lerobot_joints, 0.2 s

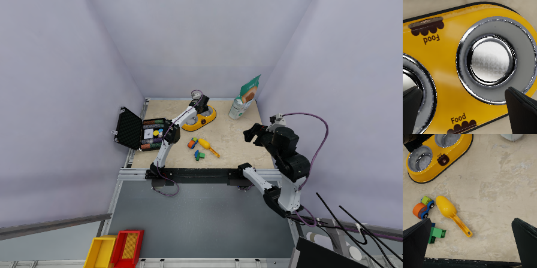R joints 20 43 96 -78 8 24, 134 -270 400, 89 15 -42, 1 -95 -31, 85. L joints -36 138 129 -42 -30 -46, 522 8 117, 73 9 -67, 28 -94 19, 85. Camera -175 -3 959, 48 0 -88, 0 -100 0
{"right_j1.pos": 19.7, "right_j2.pos": 43.3, "right_j3.pos": 96.3, "right_j4.pos": -77.8, "right_j5.pos": 8.4, "right_j6.pos": 23.9, "right_grip.pos": 100, "left_j1.pos": -35.8, "left_j2.pos": 138.0, "left_j3.pos": 129.4, "left_j4.pos": -41.9, "left_j5.pos": -29.8, "left_j6.pos": -46.2, "left_grip.pos": 100}

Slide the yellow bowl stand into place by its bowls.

{"right_j1.pos": 19.7, "right_j2.pos": 43.3, "right_j3.pos": 96.3, "right_j4.pos": -77.8, "right_j5.pos": 8.4, "right_j6.pos": 23.9, "right_grip.pos": 100, "left_j1.pos": -35.9, "left_j2.pos": 142.2, "left_j3.pos": 136.5, "left_j4.pos": -47.7, "left_j5.pos": -31.9, "left_j6.pos": -48.2, "left_grip.pos": 100}
